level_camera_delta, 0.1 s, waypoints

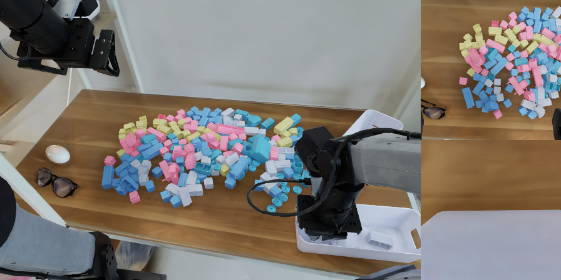R 185 539 232, 1 100 -3, 99 -1 -14, 18. L -231 244 414, 7 88 47, 99 0 -14, 98. Camera 559, -4 73 68, 100 6 0

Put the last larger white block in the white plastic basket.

R500500502501500501487 L500500500
